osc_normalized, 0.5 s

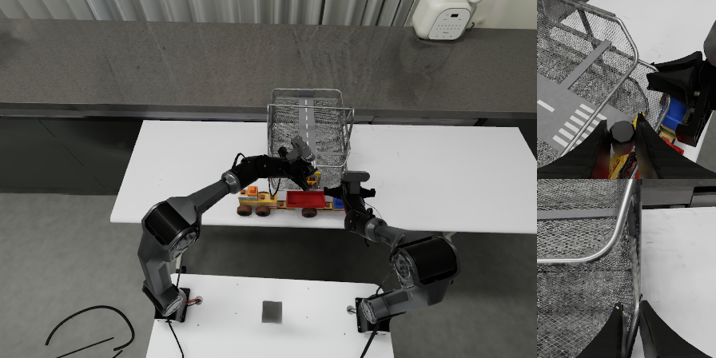R 386 -225 119, 90 0 -43, 0 -100 0, 9. L 364 -98 206, 40 -70 -59, -87 -50 0, 17. Camera -130 -2 938, 52 3 -85, 5 -100 -1

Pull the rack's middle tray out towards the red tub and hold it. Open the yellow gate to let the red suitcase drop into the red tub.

[-0.169, -0.001, -0.015, -0.002, 0.015, 0.001, 1.00, 0.000, -0.001, 0.001, 0.003, 0.000, -0.003, 1.00]
